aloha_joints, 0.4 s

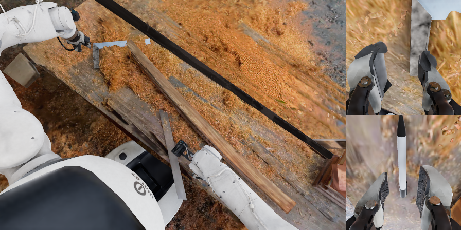R joints -2 -68 -38 -98 -28 -9 54, 296 -95 26, 1 0 -100, 99 17 1, 33. L joints 17 -7 22 -65 -42 17 -37, 259 685 82, 9 12 -99, 81 -59 0, 33. Camera 232 10 959, 13 14 -98, 74 -67 0
[0.296, -0.114, 0.385, -1.129, -0.730, 0.304, -0.645, 0.28, -0.040, -1.191, -0.661, -1.713, -0.483, -0.157, 0.937, 0.27]

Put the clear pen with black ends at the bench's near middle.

[0.317, -0.180, 0.387, -1.137, -0.773, 0.344, -0.591, 0.48, -0.092, -1.192, -0.644, -1.672, -0.518, -0.168, 0.935, 0.27]
